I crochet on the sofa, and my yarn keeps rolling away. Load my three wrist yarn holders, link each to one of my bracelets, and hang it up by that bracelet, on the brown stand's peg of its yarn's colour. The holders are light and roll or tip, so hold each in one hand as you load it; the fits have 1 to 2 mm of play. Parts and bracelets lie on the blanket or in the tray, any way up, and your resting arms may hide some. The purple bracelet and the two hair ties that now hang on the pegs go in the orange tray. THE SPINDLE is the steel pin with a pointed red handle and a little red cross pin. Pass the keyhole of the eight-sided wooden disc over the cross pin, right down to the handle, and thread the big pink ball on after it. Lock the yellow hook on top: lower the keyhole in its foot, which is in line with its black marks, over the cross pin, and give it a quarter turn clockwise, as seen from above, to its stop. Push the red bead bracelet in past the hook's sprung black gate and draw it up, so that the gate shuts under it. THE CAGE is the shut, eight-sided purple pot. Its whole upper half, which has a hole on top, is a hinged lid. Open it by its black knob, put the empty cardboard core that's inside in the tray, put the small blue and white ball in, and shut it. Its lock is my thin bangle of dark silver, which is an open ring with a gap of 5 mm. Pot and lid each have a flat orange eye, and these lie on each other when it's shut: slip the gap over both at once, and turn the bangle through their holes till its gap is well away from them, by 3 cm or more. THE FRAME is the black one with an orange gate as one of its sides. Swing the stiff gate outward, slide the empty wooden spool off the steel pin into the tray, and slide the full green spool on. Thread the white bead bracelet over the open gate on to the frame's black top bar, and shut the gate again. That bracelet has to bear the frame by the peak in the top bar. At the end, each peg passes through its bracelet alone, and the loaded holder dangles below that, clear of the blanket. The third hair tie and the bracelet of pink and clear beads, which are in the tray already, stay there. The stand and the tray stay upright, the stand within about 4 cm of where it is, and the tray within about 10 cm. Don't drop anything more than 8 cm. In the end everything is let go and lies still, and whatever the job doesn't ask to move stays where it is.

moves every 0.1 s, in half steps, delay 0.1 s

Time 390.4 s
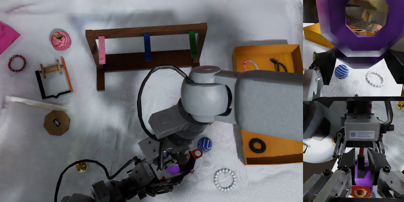C572 R505749289471591471453513587020e602637286 L525767297588512546547488413064e427731182

hold
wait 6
R509472509
R519444518
R530424531502500502518
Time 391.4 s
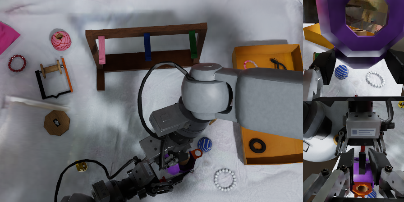C572 R506746290472591470453514587022e603635285 L525766297588511546547488413064e427731182

R535420531502500502518
R561448537502502502513
R579476539502500504500
R574526530e548530476
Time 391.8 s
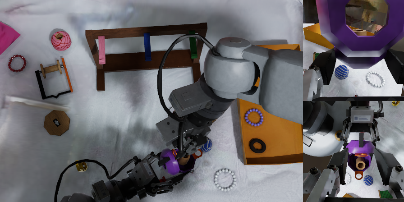C572 R516733296471591471453513587039e610629279 L525766297588511546547488413064e427731182

R552554523498502502500e533546491
R526570506
R514572505
R506560501500500502500
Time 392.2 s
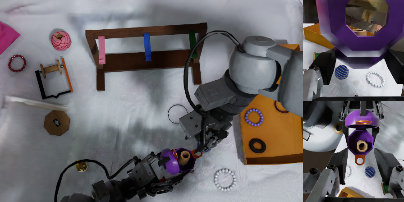C572 R525743300470591470453513587039e615635277 L525766297588511546547488413064e427731182

R504548498
R502524500
R500510500e504514500
Re504510498
